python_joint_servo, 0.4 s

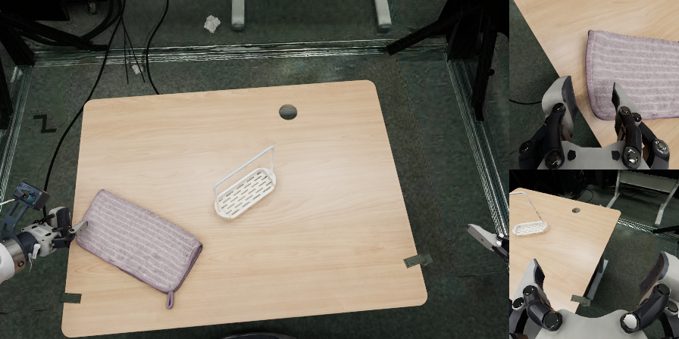R joints -106 -69 150 -119 -12 -48 75, 351 -437 260, 89 38 -25, 39 -92 -1, 126. L joints 90 -54 -93 -78 40 -43 -42, 461 372 38, 58 -51 -63, -49 -84 23, 46. Camera 174 -8 906, 40 -4 -92, -9 -100 0
right.servo_j([-1.852, -1.202, 2.616, -2.080, -0.204, -0.841, 1.302])
right.gripper.move(0.126)
left.servo_j([1.579, -0.934, -1.624, -1.353, 0.703, -0.753, -0.734])
left.gripper.move(0.046)

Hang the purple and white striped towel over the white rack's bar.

left.servo_j([1.570, -0.902, -1.560, -1.324, 0.704, -0.738, -0.664])
left.gripper.move(0.044)
